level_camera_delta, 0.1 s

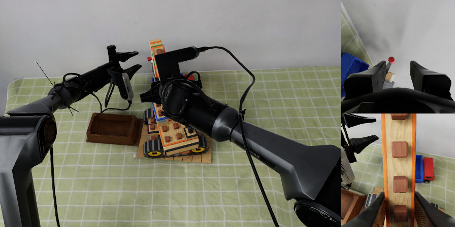R -36 507 406, -17 70 70, 97 -1 24, 31. L -144 582 581, 71 21 67, -11 -91 40, 38. Camera 711, -4 84 54, 100 5 0

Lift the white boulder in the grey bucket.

R500500500500500500496 L510499498501504500501
